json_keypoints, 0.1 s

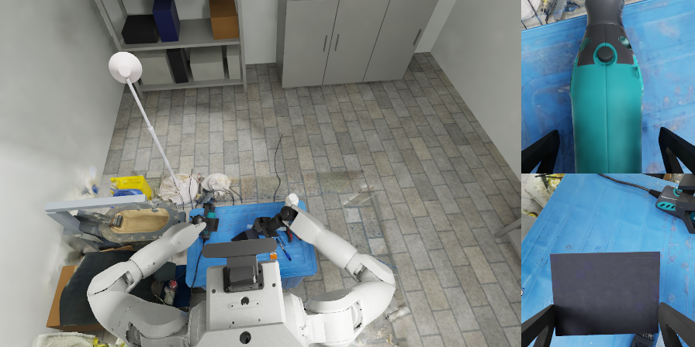R 442 -47 125, -16 73 -66, 96 28 8, 79. L 573 197 23, 41 -11 -90, -25 -97 0, 79. Camera -97 -35 1456, 56 -4 -83, -9 -100 -1
{"right": {"points": [461.0, -135.3, 204.5, 395.0, -61.2, 120.9, 489.6, -33.6, 129.1]}, "left": {"points": [523.8, 210.0, 131.4, 561.1, 149.2, 22.9, 585.8, 245.5, 22.9]}}

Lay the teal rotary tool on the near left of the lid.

{"right": {"points": [461.0, -135.6, 204.6, 398.1, -60.7, 121.1, 486.6, -34.8, 128.9]}, "left": {"points": [521.6, 209.4, 129.4, 559.4, 149.1, 20.9, 583.5, 244.7, 21.0]}}
